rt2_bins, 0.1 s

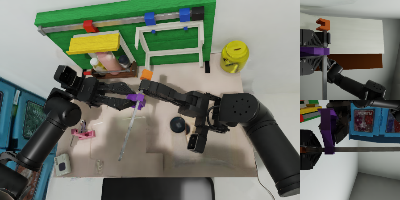R 359 -79 332, 22 83 50, -13 -49 86, 10. L 334 -34 316, -25 -93 26, -97 25 0, 18. Camera 150 -205 829, 32 21 -93, 3 -98 -21

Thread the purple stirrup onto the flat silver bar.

0 128 128 128 128 128 128 255 129 128 128 128 128 128 255
